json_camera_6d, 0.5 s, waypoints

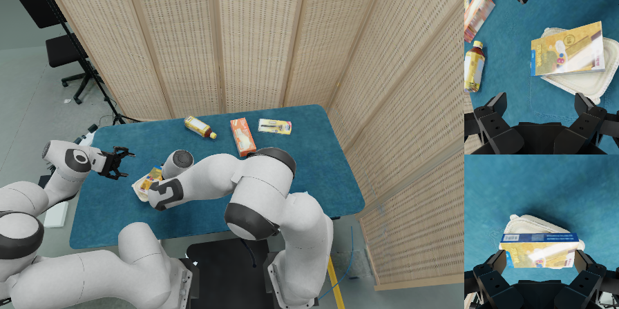R -298 119 1099, -41 32 86, -41 77 -48, 85. L -468 49 1118, 56 20 80, -34 94 1, 85. Camera 1136, -2 -54 -84
{"right": {"position": [-0.298, 0.119, 1.099], "rotation": [0.817, 0.548, 0.182, -0.411, 0.773, -0.483], "gripper": 0.085}, "left": {"position": [-0.468, 0.049, 1.118], "rotation": [0.753, 0.279, -0.595, -0.344, 0.939, 0.006], "gripper": 0.085}}

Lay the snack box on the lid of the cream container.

{"right": {"position": [-0.298, 0.119, 1.099], "rotation": [0.817, 0.548, 0.182, -0.411, 0.773, -0.483], "gripper": 0.085}, "left": {"position": [-0.468, 0.047, 1.119], "rotation": [0.751, 0.277, -0.599, -0.343, 0.939, 0.004], "gripper": 0.085}}
